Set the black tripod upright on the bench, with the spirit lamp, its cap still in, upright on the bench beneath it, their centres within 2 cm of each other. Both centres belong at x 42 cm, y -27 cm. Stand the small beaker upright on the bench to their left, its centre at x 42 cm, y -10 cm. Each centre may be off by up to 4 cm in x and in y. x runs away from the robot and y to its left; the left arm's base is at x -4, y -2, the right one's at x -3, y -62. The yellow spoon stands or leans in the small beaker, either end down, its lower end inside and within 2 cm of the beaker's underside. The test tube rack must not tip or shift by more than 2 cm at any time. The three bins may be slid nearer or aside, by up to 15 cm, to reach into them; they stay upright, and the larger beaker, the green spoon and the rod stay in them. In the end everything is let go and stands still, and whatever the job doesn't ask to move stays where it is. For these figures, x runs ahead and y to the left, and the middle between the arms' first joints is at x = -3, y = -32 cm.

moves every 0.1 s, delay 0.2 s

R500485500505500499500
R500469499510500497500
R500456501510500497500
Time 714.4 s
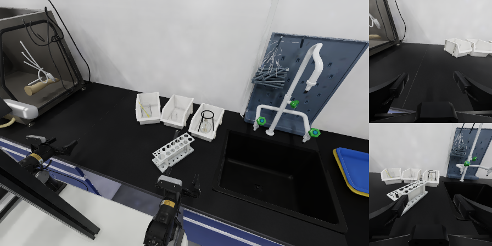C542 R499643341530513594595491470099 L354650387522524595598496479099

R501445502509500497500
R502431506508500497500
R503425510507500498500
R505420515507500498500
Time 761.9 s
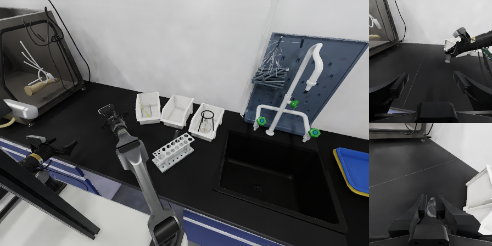C542 R394662440458557571578482560015 L354649387522524595598497478099

R538465496501503502500 L503456502516501495500
R543478499500503501508 L502450503515500495500
R545485500500504502508 L502446503513500496500
R547487500500504502500 L502443504511500496500
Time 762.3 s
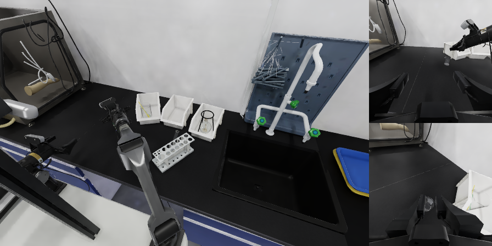C542 R402650438459556572579482559021 L355646388523518596597497477099

R532487501501503502500 L501454503509500497500
R531486501501503502507 L502450504509500497500
R534487499501503502507 L502444506510500497500
R540489498500503502500 L502435508510500496500
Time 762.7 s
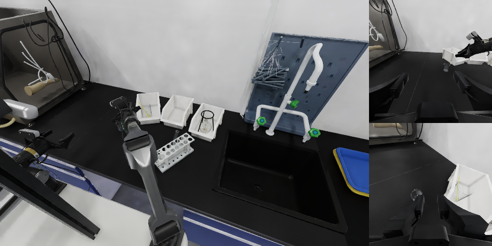C542 R415649438461558572581484556028 L355636389523514596597497477099

R534490500500503502500 L502443506510500496500
R534490500500503502507 L502443508510500496500
R535491498500503502507 L503441509510500496500
R540492497499503502500 L503434511511500496500
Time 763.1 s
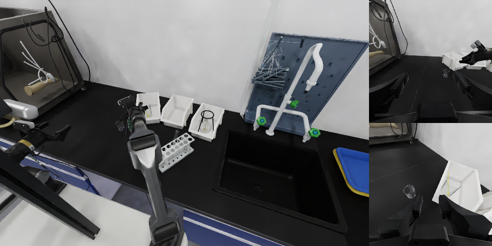C542 R426648438463558572582485555035 L356625391523512597597497477099

R533493498499502502500 L502441509511500496500
R533493498499502502508 L503442510511500496500
R534495496497502502508 L503440512511500496500
R537497495496502503500 L504435514511500496500
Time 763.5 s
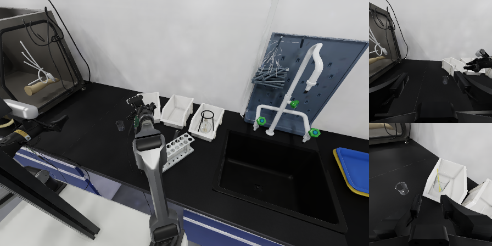C542 R438646438464557574584485552042 L357613394523509597597497477099

R530498494496501503500 L503442510511500496500
R529499494496501503507 L505444513510500496500
R531499493496500503507 L507444517510501497500
R534499492495500503500 L509439520509501497500
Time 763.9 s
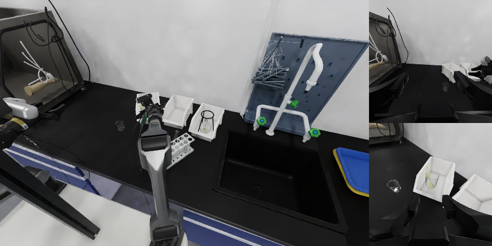C542 R450645438467557575586486549049 L358602399523506597597497477099

R526499492496500504500 L507447514510501497500
R527499492496500504508 L515458517506504497495
R529499492496500504508 L522468522502506498495
R535499491495500505500 L528470528500507498500
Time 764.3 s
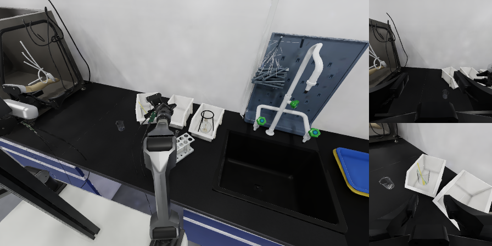C542 R461644438469558575588487546056 L360592406524505597597497476098

R523499492495500505500 L520472518502505498500
R523498492495499505507 L521482513500505499490
R525497492496499505507 L526490512498506500490
R531495492496499505500 L531493514497507500495
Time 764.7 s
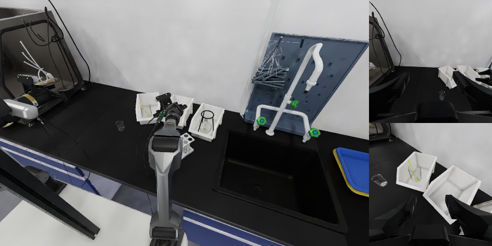C542 R473644438471559575589488544063 L368591415530513595595496471092

R536494493497500506507 L533497514496507500489
R535492494497500506507 L534499512496507500489
R533494494497500506500 L534498510496507500495
R519497494496499507500 L524489505500506499500
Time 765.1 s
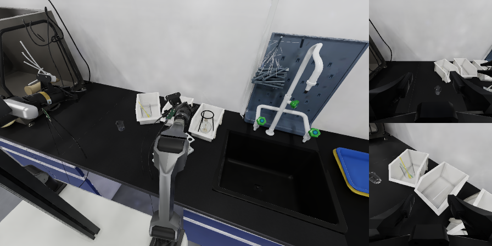C542 R487642437473560576590488541072 L378599421535527590593496464077

R519502495496498506508 L524490504500505500489
R522504495495498506508 L527492504500505500489
R529504495495499506500 L532496505498506501494
R522504495496499506500 L524491504500505500500
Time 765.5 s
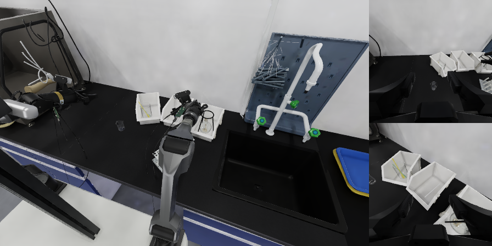C542 R498639436475559577592489538080 L386607424539539584591497459066

R523504494496499506507 L524490507501504499489
R524503495496499506507 L528490510502504499490
R529502495495499506500 L533492512502504499495
R521503495496498506500 L524486509503503498500
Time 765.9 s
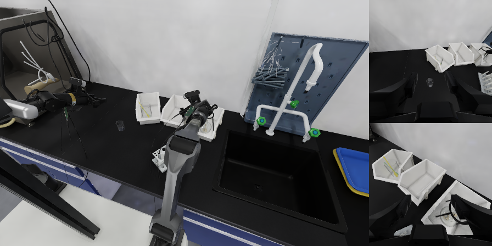C542 R510639436478560577593489535086 L395616427540549578589498455055

R521503494496499507507 L522482514505502496489
R523503494496499507507 L523480520506501495489
R528501494496499507500 L527481526507501495495
R519502494496499507500 L521474519509502494500
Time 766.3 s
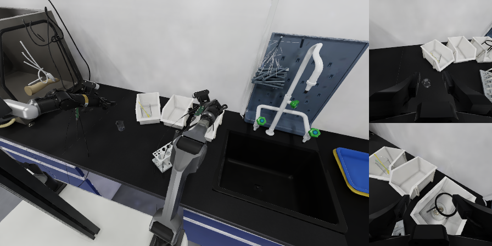C542 R522638436480561576594489533093 L403624432539555574589499454045

R513502494496498508500 L521472520510502493489
R507502495497498508500 L522472523510502492489
R506501496497498508500 L524473526510502492495
R503501495497498507500 L520469520510502492500
